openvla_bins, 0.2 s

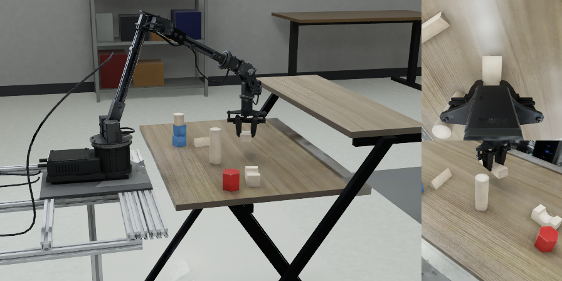R 93 -23 1476, 0 95 31, 100 3 -9, 28. Camera 494, 0 -95 -30

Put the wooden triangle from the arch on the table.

126 120 151 128 128 128 0
